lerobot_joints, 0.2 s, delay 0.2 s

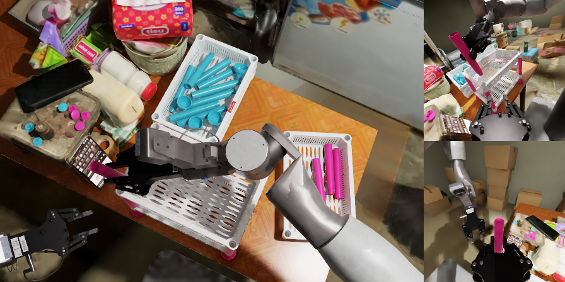R joints 68 8 -79 -82 51 15 49, 266 260 318, -44 84 -33, 88 47 2, 20. L joints -34 121 118 -126 -13 -60 18, 174 281 228, 71 -65 -25, -70 -69 -18, 28. Camera 172 17 1018, 30 14 -94, 43 -90 0
{"right_j1.pos": 67.9, "right_j2.pos": 7.8, "right_j3.pos": -79.0, "right_j4.pos": -81.9, "right_j5.pos": 51.1, "right_j6.pos": 14.7, "right_j7.pos": 48.9, "right_grip.pos": 28, "left_j1.pos": -34.3, "left_j2.pos": 120.7, "left_j3.pos": 118.2, "left_j4.pos": -125.8, "left_j5.pos": -13.5, "left_j6.pos": -59.7, "left_j7.pos": 17.9, "left_grip.pos": 40}

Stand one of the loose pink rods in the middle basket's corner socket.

{"right_j1.pos": 65.7, "right_j2.pos": 6.6, "right_j3.pos": -79.9, "right_j4.pos": -81.3, "right_j5.pos": 50.9, "right_j6.pos": 13.1, "right_j7.pos": 48.3, "right_grip.pos": 0, "left_j1.pos": -34.3, "left_j2.pos": 120.7, "left_j3.pos": 118.2, "left_j4.pos": -125.8, "left_j5.pos": -13.5, "left_j6.pos": -59.7, "left_j7.pos": 17.9, "left_grip.pos": 39}
